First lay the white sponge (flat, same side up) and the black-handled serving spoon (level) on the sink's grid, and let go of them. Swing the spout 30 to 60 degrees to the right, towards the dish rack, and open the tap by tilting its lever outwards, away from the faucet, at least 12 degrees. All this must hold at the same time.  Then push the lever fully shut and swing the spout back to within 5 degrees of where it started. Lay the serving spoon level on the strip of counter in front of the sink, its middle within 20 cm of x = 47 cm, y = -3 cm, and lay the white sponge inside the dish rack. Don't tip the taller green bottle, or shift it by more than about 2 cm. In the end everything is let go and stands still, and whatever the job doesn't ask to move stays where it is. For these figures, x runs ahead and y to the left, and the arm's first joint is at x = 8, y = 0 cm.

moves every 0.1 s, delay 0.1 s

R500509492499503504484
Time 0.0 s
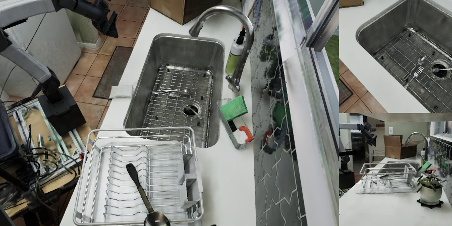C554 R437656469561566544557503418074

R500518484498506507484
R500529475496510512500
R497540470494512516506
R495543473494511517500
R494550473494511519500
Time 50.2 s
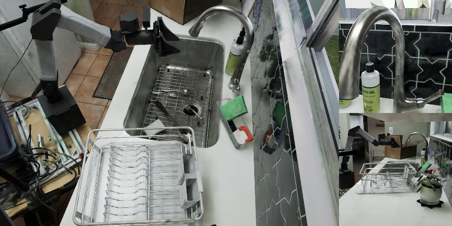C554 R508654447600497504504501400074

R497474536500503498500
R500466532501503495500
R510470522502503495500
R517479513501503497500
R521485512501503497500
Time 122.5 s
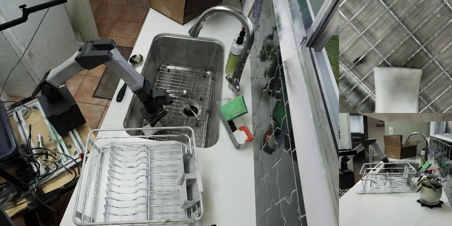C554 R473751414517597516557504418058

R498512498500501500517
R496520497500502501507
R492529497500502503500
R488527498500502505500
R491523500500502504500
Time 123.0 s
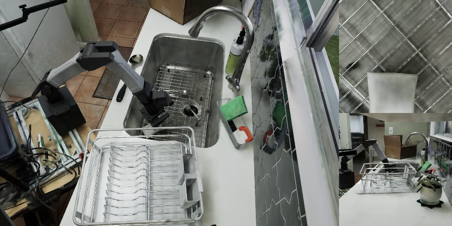C554 R473756413519597516556503417075

R498517500
R501517501
R501518501
R502514502
R503512502
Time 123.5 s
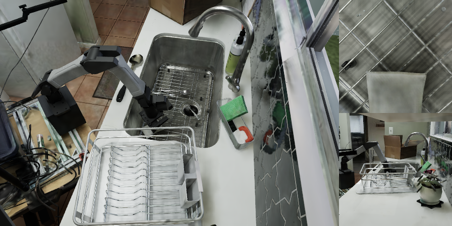C554 R472760413518597516555504417075

R505511502
R506511502
R505512502
R505513503
R505512503
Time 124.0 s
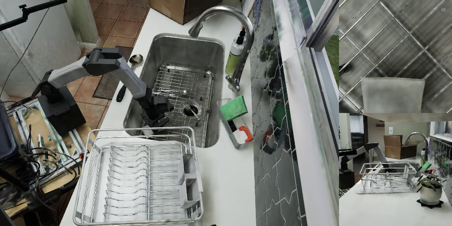C554 R474763413518597516555503417075

R503509502
R501507502
R500506502
R500506502
R500506502
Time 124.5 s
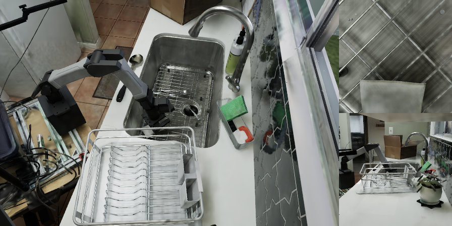C554 R475764413519597516555503416075

R499505501
R498503501
R499502501
hold
hold
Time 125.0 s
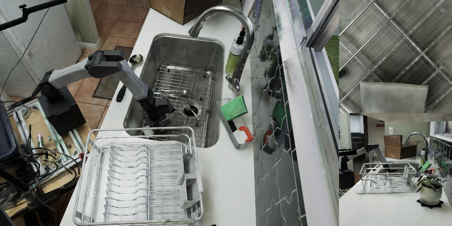C554 R475765413518597516554503416075

hold
hold
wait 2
R499500501501499500476
R499500501501500500476
R499500501500500500487
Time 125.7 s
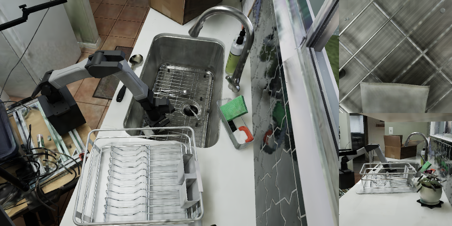C554 R475765413518597515554503416065

R499499500500500500487
R499499500500500500487
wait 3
R499492500
R499484500
R499473500
R501461500
R507463500500500497490
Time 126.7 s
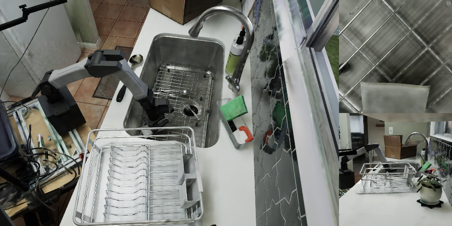C554 R472763413513598516554506416064

R513471499500500495490
R510480499500500496490
R506486500
R506487500
R507486500500500497490
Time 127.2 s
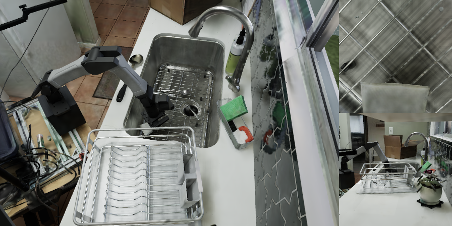C554 R473758413515598516554505416064

R506487499
R505490500
R501496500
R498501500
R497502500
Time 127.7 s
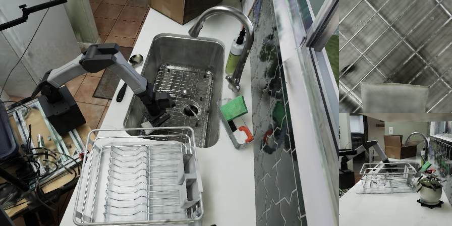C554 R476755413518597515554503416064

R498502500
R499502500
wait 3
R500487500
R501473500501502499490
R506450499501503496490
R512432499502504493490
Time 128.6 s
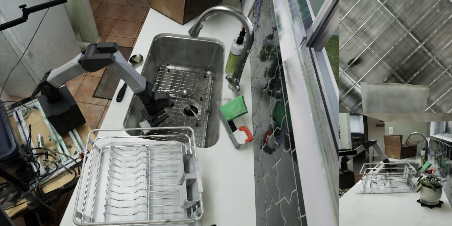C554 R473750413515598516553505416064

R513424499502505493490
R511426499503506493490
R510430498503507494490
R513429498504507493490
R516425495504508490490
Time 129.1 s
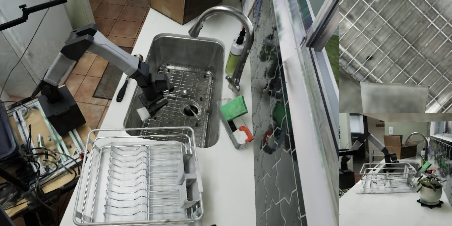C554 R473721414518597516549505413064

R517421492504508487490
R514420489505509485490
R511421488505509485490
R508422487506510485490
R507423487506510485490
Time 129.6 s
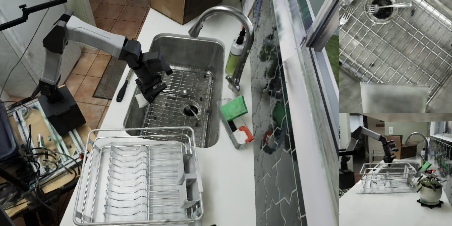C554 R474692411533593518541503409064

R504427479506510485490
R501431470506510485490
R499450461505509487490
R498467457504507489490
R496480458503505492490
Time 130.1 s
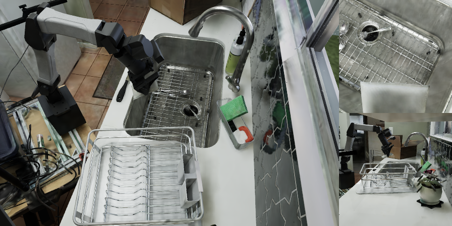C554 R473671401548586518529503404064

R499487472502502494490
R498488471501501494490
R497489466500501493490
R495489459500501492490
R497490466499501493490
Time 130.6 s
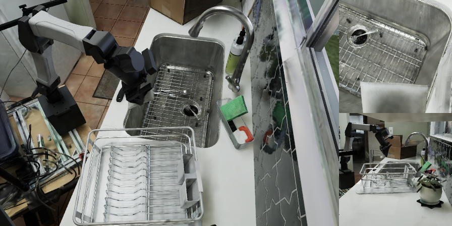C554 R469670385553583517521506402064

R498491467499500493490
R498492465499500493490
R498492458499500492490
R500493464499501493490
R501494463499500494490
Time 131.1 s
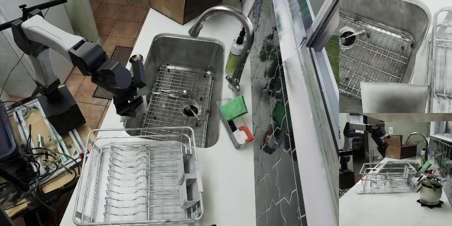C554 R464668371558580514516505401064

R501498461499500494490
R500501456500501495490
R499504463500501497490
R499505463500501497490
R499504461501501496490
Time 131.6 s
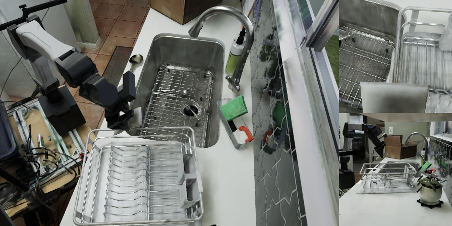C554 R462667358562577511512504401064

R498504455501501495490
R498505462500501497490
R499511464500501499490
R500515462500501501490
R500520457500501502490
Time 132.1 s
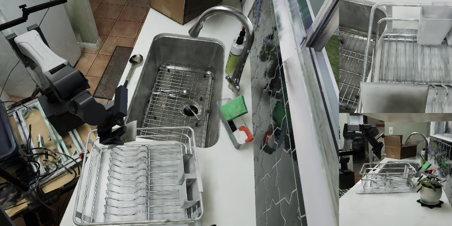C554 R460668345565576509509505401064

R498518464
R499526470499501505490
R502533474498500509490
R503542472497501513490
R502551473497501516490
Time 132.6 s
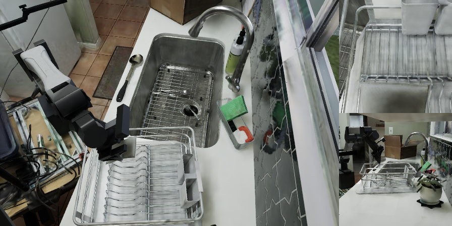C554 R459676335559581509505507400064

R502553476497501517490
R503544481496500513490
R503538487496500508490
R502534490496499504490
R501526493498499503514
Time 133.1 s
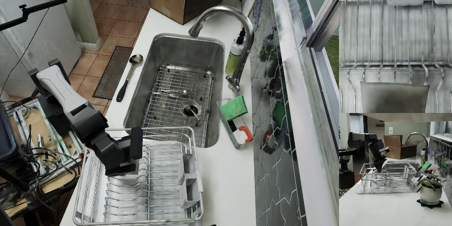C554 R460691329547588505503505400064

R497518499500499504500
R500509497499499502505
R500508498499499502494
R501507498499499502504
R501506498500499502506
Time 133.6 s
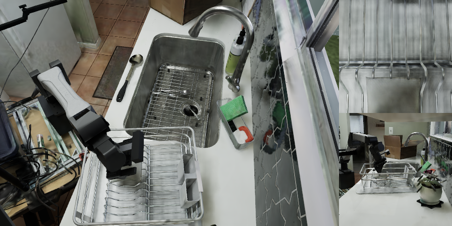C554 R459694329546589505503505400072

R501506498
R503504496
R504501495
R503498496
R503491495499499497500
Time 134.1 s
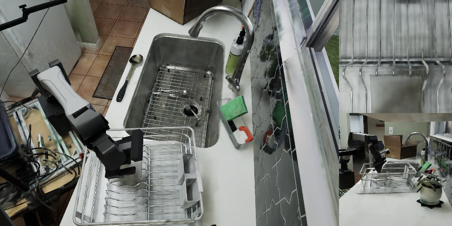C554 R458690329545589506503505400075

R500488495499499495500
R496480496500499489500
R492470496500499484500
R492471495499499486500
R495477494499499490500
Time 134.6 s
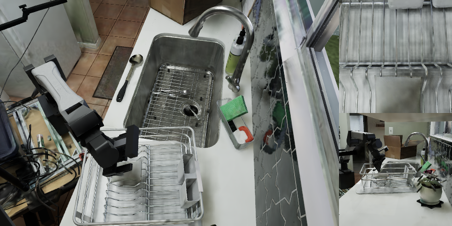C554 R457685329554584506503506400075

R501490497499498494500
R502499498500498497500
R501500498
R501499497
R501499498
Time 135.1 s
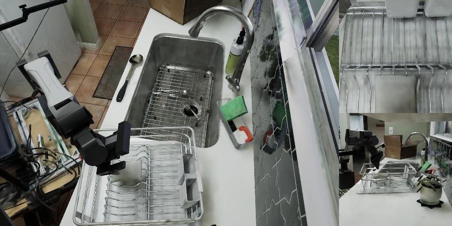C554 R457682329557582507504506400075

R501500498
hold
hold
hold
R495492504500500499500
R490482509
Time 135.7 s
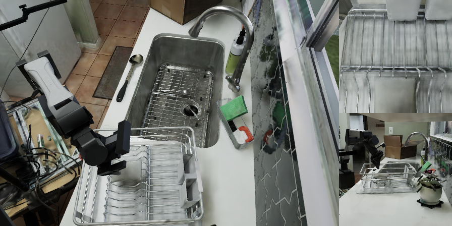C554 R457682329558581508505506400075

R483466517499500497500
R478452521499501495500
R474445523499501494500
R474447524499501494500
R483468516500500496500
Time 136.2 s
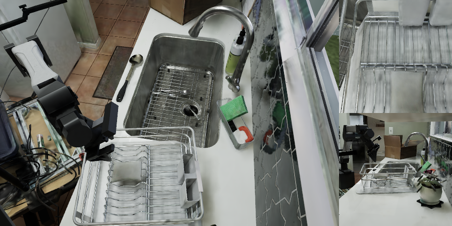C554 R450668336562579506505504400075

R491487509
R497502504
R496507502503500502500
R497506501503501502500
R497505501503501502500
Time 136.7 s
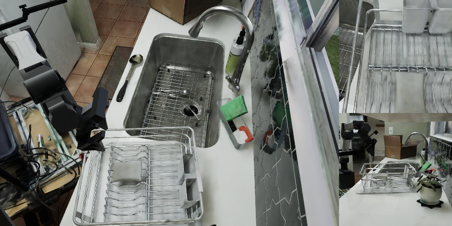C554 R448661339564576506506503400074

R498505500
R499504499
R500504499
R500503499
R501503499
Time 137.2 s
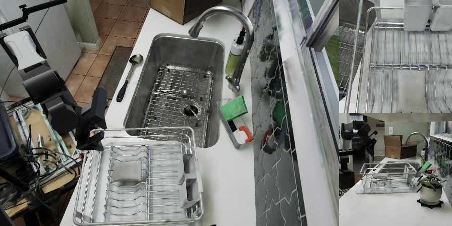C554 R447661339564577506505504400074

R501503499
R501502498
hold
hold
hold
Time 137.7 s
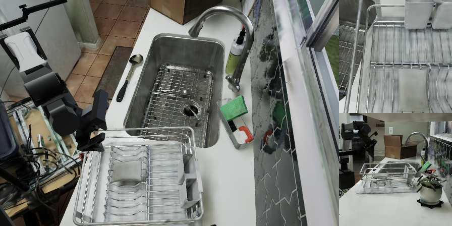C554 R447663339563577507505505400074

R500498499
R501498499
R501498499
R500498499
hold
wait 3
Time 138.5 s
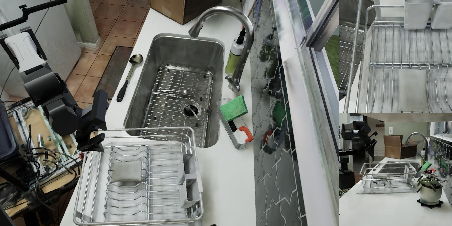C554 R447662339563577507505505400074

hold
hold
hold
hold
hold
